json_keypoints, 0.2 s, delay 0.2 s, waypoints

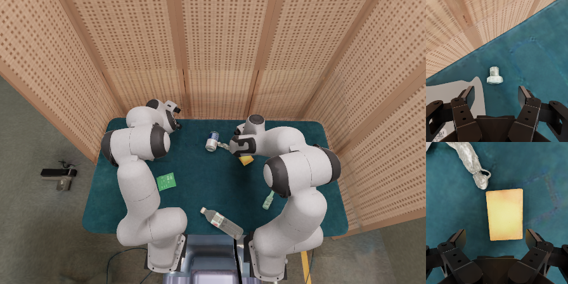R 469 -125 84, -2 3 -100, 52 -85 -3, 85. L 630 300 77, 30 -17 -94, -48 -88 1, 61. Camera -134 34 1268, 49 2 -87, 7 -100 2
{"right": {"points": [472.1, -128.1, 204.4, 441.8, -80.4, 86.2, 496.4, -169.9, 82.6]}, "left": {"points": [594.4, 320.0, 190.2, 610.3, 263.9, 77.7, 649.5, 335.3, 77.1]}}

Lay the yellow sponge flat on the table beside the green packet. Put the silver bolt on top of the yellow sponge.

{"right": {"points": [481.9, -132.1, 199.0, 452.3, -88.8, 78.9, 511.6, -175.5, 79.0]}, "left": {"points": [594.7, 320.0, 190.1, 610.2, 263.6, 77.6, 649.8, 335.4, 77.0]}}
